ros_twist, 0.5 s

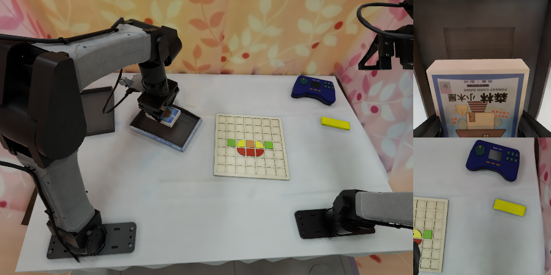R 270 -355 298, 46 0 -89, -1 -100 -1, 98. L 333 141 75, 0 -1 -100, 87 -50 0, 57. Camera -52 59 595, 48 -7 -87, -7 -100 4

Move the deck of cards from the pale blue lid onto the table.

right_twist: {linear: {x: 0.000, y: 0.000, z: 0.000}, angular: {x: 0.00, y: 0.00, z: 0.00}}
right_gripper: {position: 0.098}
left_twist: {linear: {x: -0.097, y: 0.040, z: 0.010}, angular: {x: 0.00, y: 0.01, z: 0.00}}
left_gripper: {position: 0.047}
